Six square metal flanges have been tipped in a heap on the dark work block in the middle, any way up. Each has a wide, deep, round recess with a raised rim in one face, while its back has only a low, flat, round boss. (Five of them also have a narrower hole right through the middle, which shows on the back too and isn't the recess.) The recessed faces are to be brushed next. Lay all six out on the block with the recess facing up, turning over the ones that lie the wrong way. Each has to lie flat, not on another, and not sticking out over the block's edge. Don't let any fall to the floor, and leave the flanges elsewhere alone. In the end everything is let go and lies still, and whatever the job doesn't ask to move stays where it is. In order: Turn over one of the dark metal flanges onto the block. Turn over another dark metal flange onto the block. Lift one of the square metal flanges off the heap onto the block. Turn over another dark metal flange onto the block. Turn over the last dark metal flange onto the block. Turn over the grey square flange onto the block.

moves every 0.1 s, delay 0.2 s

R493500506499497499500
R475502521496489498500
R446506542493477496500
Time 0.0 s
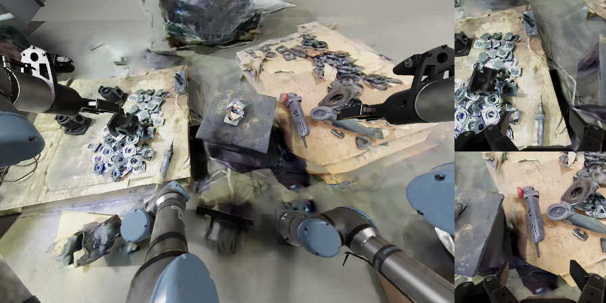C568 R596588316501589546600501496087 L394588326500588547600502496087

R411512564489463494500
R377522579486451493500
R394520566489459494500
R375531567488454494500
R406525547491467496500
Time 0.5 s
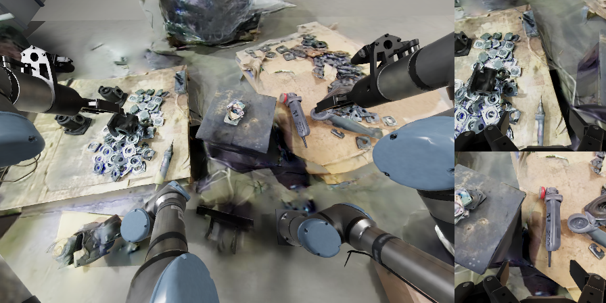C568 R578591330494592538597497523087 L394588326500588547600502496087

R388535547490461496500
R377542543490459496500
R400536533492467497500
R401538527492468497500
R421532519494475498500
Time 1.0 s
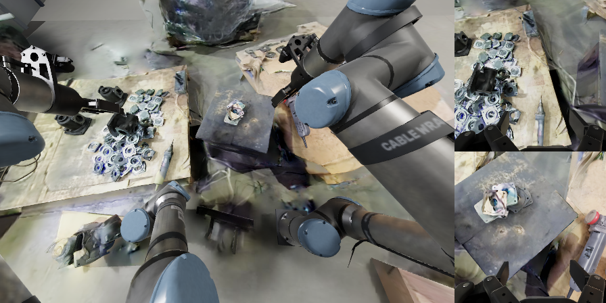C568 R545600346486596523580497560087 L394588326500588547600502496087

R444523512496482499500
R464515507497489499500
R480508504499494500500
R490503502499497500500
R495501501
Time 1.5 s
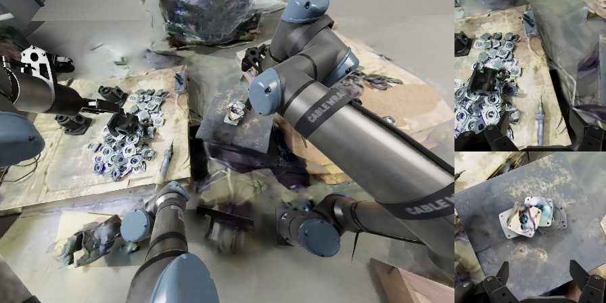C568 R523609352484598513563500578087 L394588326500588547600502496087

R497500501
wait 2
L501500501500501500500
L505502505499505500500
L510504512498512499500
L517507519498519498500
L525509527497527497500
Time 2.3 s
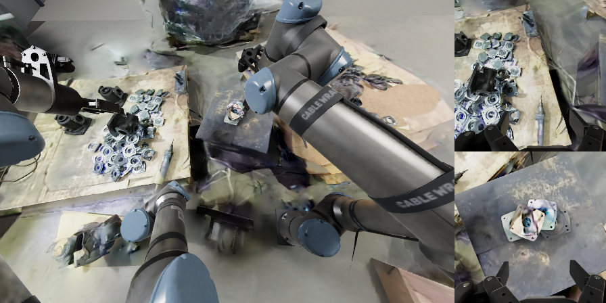C568 R521610352484598512561500579087 L394588326501589546600502495087

L534513534497535496500
L542516540497542495500
L551520545498548494500
L559523548499552493500
L566526549501555491500
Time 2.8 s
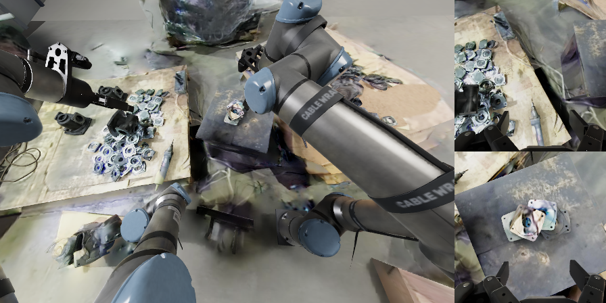C568 R521610352484598512561500579087 L402591334517590541594498466087

L573530549502557490500
L579533547504558488500
L583535545505557487500
L587537541506556485500
L588539537507553484500
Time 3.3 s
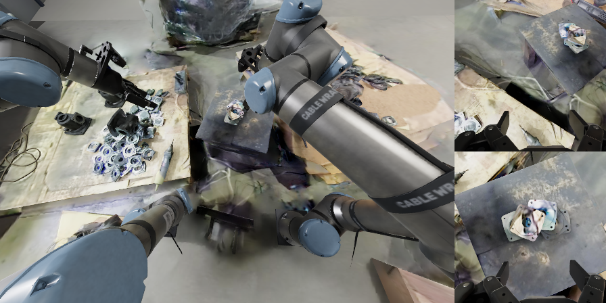C568 R521610352484598512561500579087 L422600349544587524560491421087

L588540532507550483500
L585540526508545483500
L580539521507541483500
L573536516507535484500
L564532512506530486500
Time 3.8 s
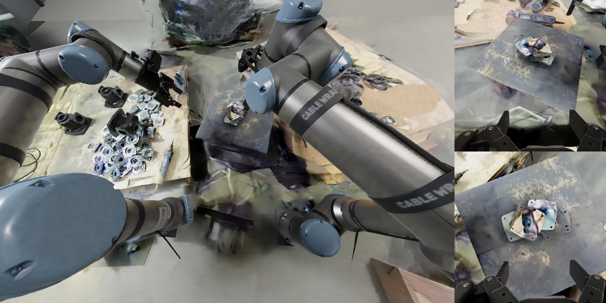C568 R521610352484598512561500579087 L447611360564577499509492401087

L552526509505523488500
L538519506504517492500
L525512504502511495500
L514507502501506497500
L508504501501503498500
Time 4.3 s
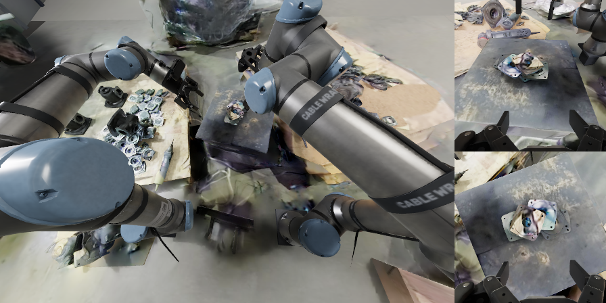C568 R521610352484598512561500579087 L465620363571568483479498402087

L504502501
L502501501
hold
hold
hold
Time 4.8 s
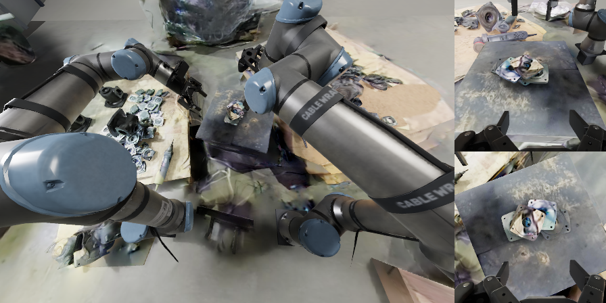C568 R521610352484598512561500579087 L468621364572567481475500403087

hold
R498502501500501499500
R492507503500506497500
R483515507500513495500
R473523510501520492500
R464529513503526491500
R458532514505530490500
R456532513506530490500
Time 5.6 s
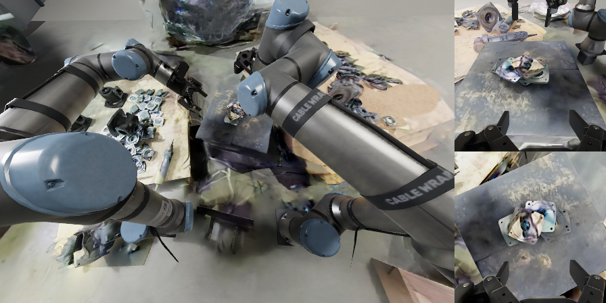C568 R518613353489598514568498573087 L468622364572567481475500403087

R458529511507527492500
R466523509506521494500
R477515506505514496500
R486509503503509498500
R492504502502505499500
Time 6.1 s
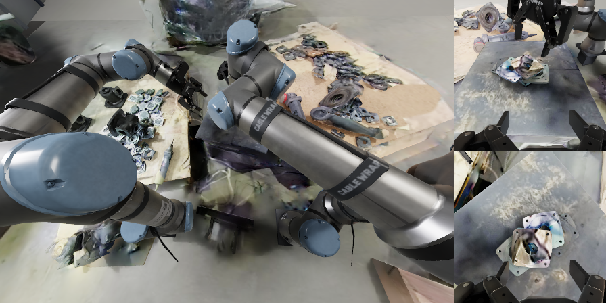C568 R506622357503598520585487551087 L468622364572567481475500403087

R496502501
R498501501
hold
hold
hold
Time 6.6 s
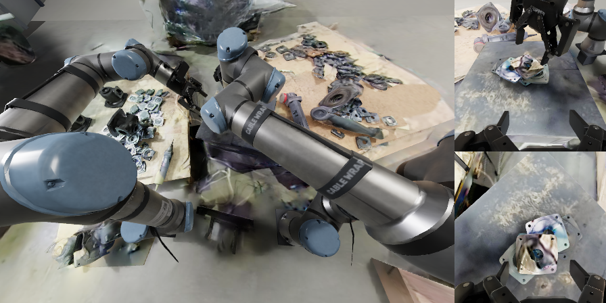C568 R504623358505597522588485545087 L468622364572567481475500403087

R499506501
R500512502
R500517503
R501515503
R501517504
R502519504
R502521505
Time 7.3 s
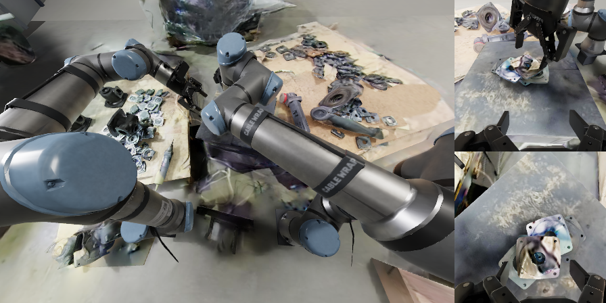C568 R504626358505597522588485545087 L468622364572567481475500403087

R502520504
R502517503
R502513502
R501509501
R501506501499500500493
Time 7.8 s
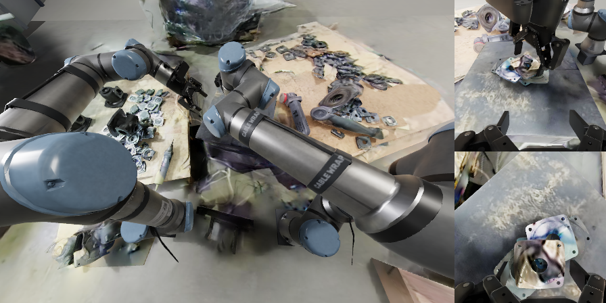C568 R504632360505597522588485545087 L468622364572567481475500403087

R501504501499500500493
R501502500499500500466
R501501500500500500466
R501500500500500500472
R501499500500500500473
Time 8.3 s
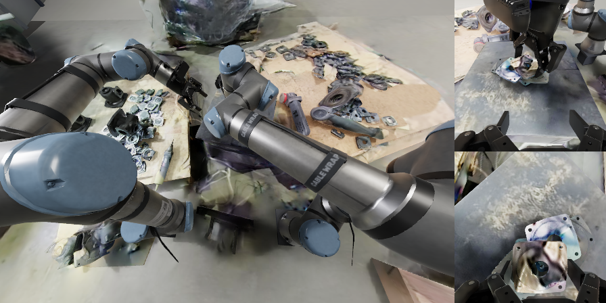C568 R504634360505597522588485545081 L468622364572567481475500403087

R500493499500500500478
R500487499500500500477
R500482498500500500477
R500476499502498501490
R499474499504496502490
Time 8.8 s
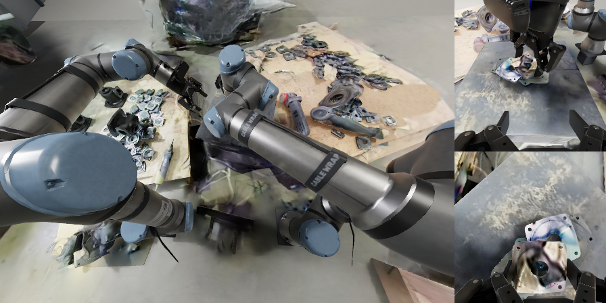C568 R504633360506597522588485545076 L468622364572567481475500403087

R499473499506495502490
R499477499508492503490 L502498499496500499500
R500481499511490504490 L505496499493501497500
R500484500515486505490 L509494499488501495500
R500485500518483506490 L512493499483501493500
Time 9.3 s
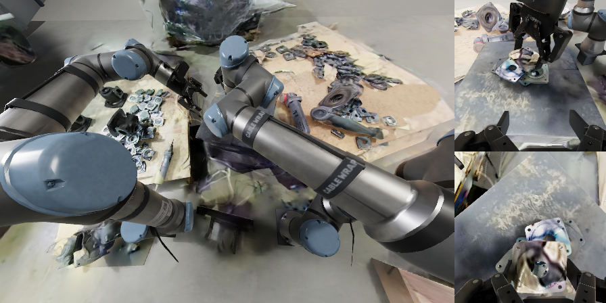C568 R504626360503597526586484548076 L468621364572567481475500403087

R500485500521480507490 L516490498480502492500
R500483500523478508490 L519488498478502491500
R500481500524478508490 L522486498477502490500
R500479500525477508490 L524485498477502490500
R501478499525477508490 L526483498477502490500
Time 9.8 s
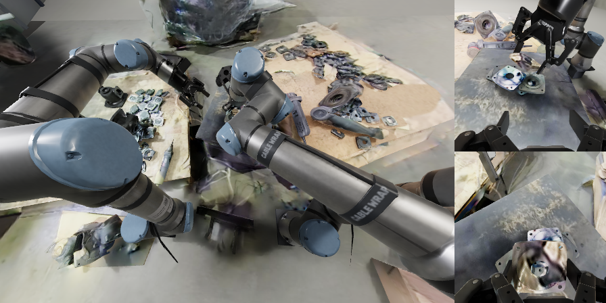C568 R504622360491590543578480559076 L472619363576557469473485405087

R501476499525477508490 L528482498477502490500
R501475498525477509490 L529481497477502490500
R501474498525477509490 L530480497477502490500
R501473498525477509490 L531480498477501490500
R501473498525477508490 L531480498477501490500
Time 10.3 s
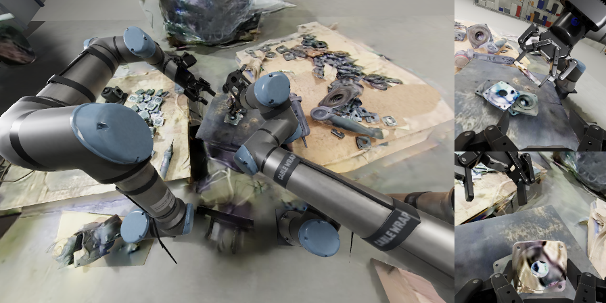C568 R503616360471575559564469570076 L479613362580540456468466411087

R501473498525477508490 L531480498476501490500
R501473498525477508490 L531480498476502490500
R501474497525477508490 L530481498476502490500
R501475497525477508490 L529481499477502490500
R501477497525477508490 L527482499477502491500
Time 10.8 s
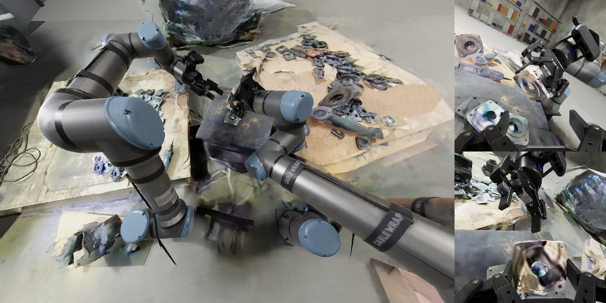C568 R503608360450555567550456574076 L489607361583520447462450422087

R501478497525477509490 L525483499477502491500
R501480497525477509490 L523485500477502491500
R501482497525478509490 L520487500476502490500
R501485497522481507490 L517489500480501491500
R501487497518484506490 L515491500483501493500
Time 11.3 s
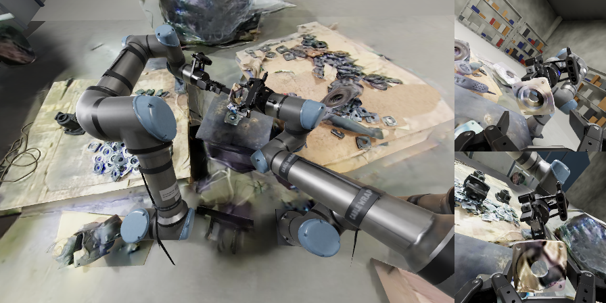C568 R503602359430533563537441572076 L496601361582498443455437437087

R501490498513489504490 L510494501488501495500
R501493499508493502490 L507497501493500497500
R501496499505496501490 L504499501496500499500
R501497500503498501490 L502500500
R501498500
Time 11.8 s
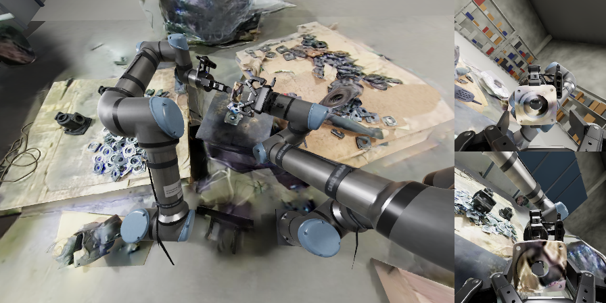C568 R503599358420519556531432566076 L500599361581484444450431448087

R501498500
R500498500
hold
hold
hold
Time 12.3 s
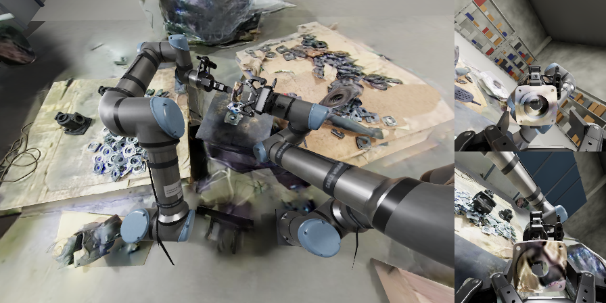C568 R503598358419517556530431565076 L501599361581483444450430449087

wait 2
L505499497
L510498494
L515497491500499499500
L518496489
L519496487499499499500
L520496487
L516496489
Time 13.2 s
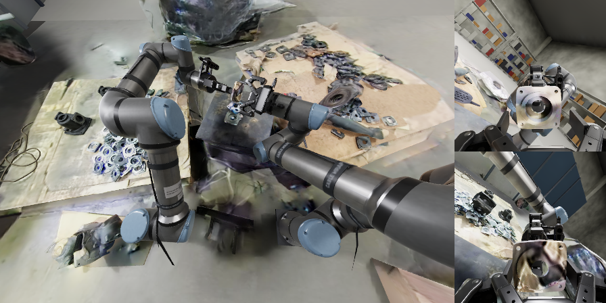C568 R503598358419517556530430565076 L504598359581483445450430449087

L513496491
L511497492
L507497494
L505498496
L503498497500499500493
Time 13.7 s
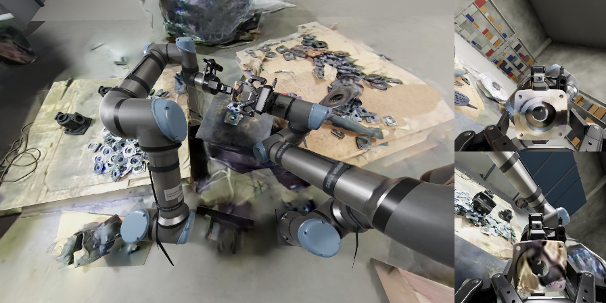C568 R503598358419517556530430565076 L508598356582482445450430449087

L502499499500499500493
L501499499500499500466
L500499500500500500466
R500500500500500500514 L499499500500500500472
R500500500500500500512 L498499501500500500473
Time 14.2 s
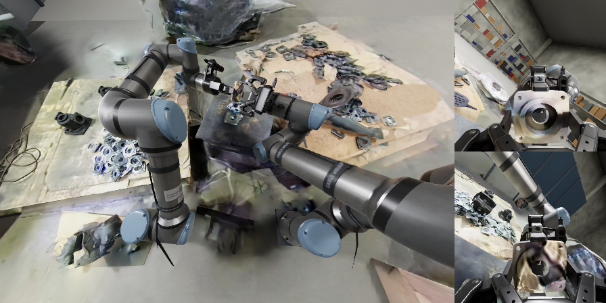C568 R503598358419517556530430565076 L509597355582482446450430449081

R505499496500500500512 L494502505503500502478
R510499493500500500512 L490504509505501505478
R515501491497501499508 L487506512509502508478
R519503490493501498500 L486507514512503511490
R521505490490501498500 L485508516514504513490
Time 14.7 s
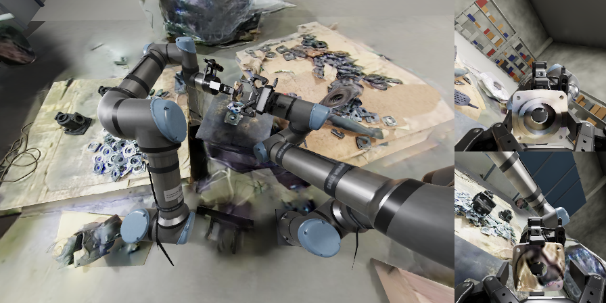C568 R504597358419517556530430565087 L509598356582484445451430448076

R522507490488502498500 L486510517516504514490
R523508490487502498500 L486511518516504515490
R523509491487502498500 L487511519517504515490
R523510491487502498500 L487512519517504515490
R523511492487502498500 L488512520517504515490
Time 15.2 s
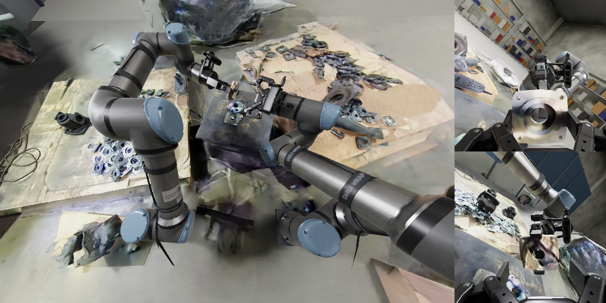C568 R510598355420523555530436571087 L505601360581502441458432440076

R522512492487502498500 L488513520517504515490
R522513492487502498500 L489513520517504516490
R522513492487502498500 L489513520517504516490
R522513493487502498500 L490513520517504516490
R522514493487502498500 L490514519517504515490
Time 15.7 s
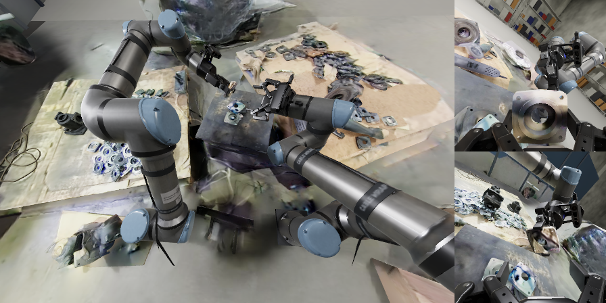C568 R517601352421532553530445578087 L501606366576525440465437431076

R522514493487502498500 L490514520517504515490
R522514493487502498500 L491514519517504515490
R522515494486502498500 L491514519517504515490
R522515494486502498500 L491514519517504515490
R521515494486502498500 L491515520517504515490
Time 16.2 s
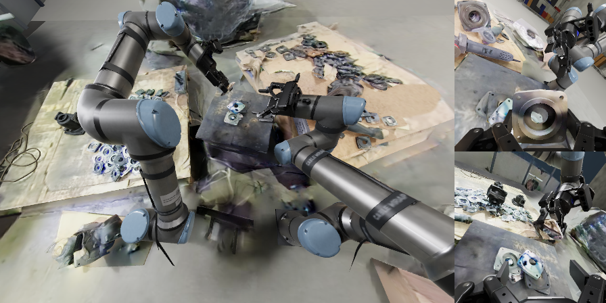C568 R523604350423540550531455584087 L498610371567547443472445422076

R521514495487502498500 L491515520517504516490
R521514495487501498500 L492515520517504516490
R521514495487501498500 L492515519517504516490
R521514495487501498500 L492515519517504515490
R521515495487502498500 L492516519517505515490
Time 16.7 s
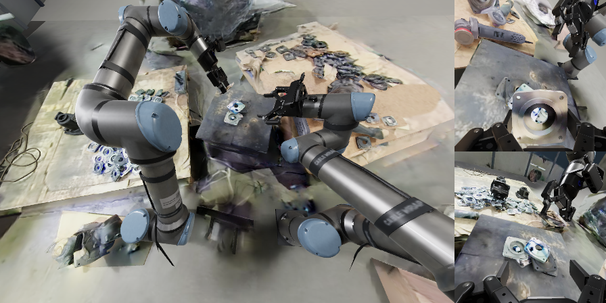C568 R529609349425548545532466589087 L496615377556566450476455414076

R521515495487502498500 L492516519516505515490
R521515495487502497500 L492516519516505515490
R521515495487502497500 L492516518516504515490
R520515495487502498500 L493516518517504515490
R520515495487502498500 L493517518517504515490
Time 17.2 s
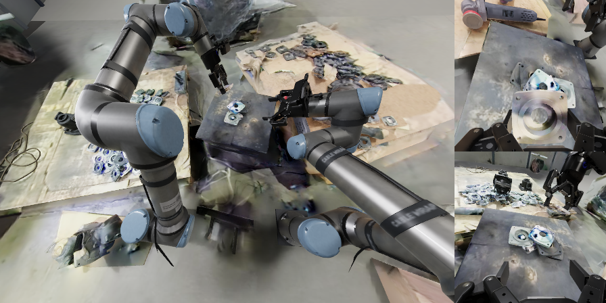C568 R535613347427555539532478592087 L493621383542581460478466409076

R520515495487502498500 L493517518517504515490
R520515495487502498500 L493517517517504515490
R519514496487502498500 L493517517517504516490
R517512496487502498500 L494518517517504516490
R514511497488502498500 L494517516516504515490
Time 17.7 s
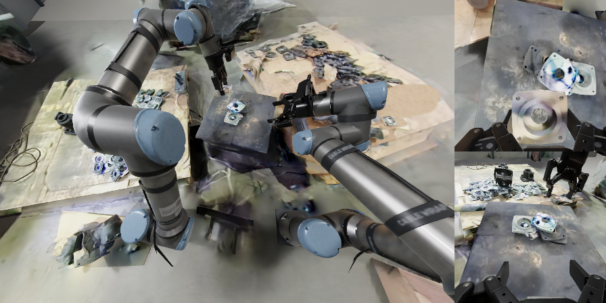C568 R541617346429562533534489593087 L491626388527593473478479405076

R510509498490501498500 L495513512513503512490
R507506499493501499500 L496512511512503511490
R504504499496500499500 L496512510511503510490
R502503500 L496512510511503510490
R501502500 L496512509511503510490
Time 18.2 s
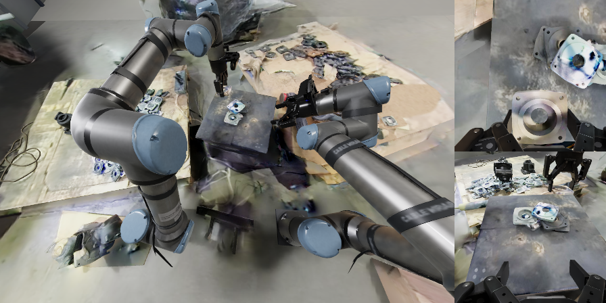C568 R545620345430566527535499594087 L490631392512598487477490403076

L497510508510502508490
L497509507507502506490
L498508506505501504490
L498508505504501503490
L498508504503501502490
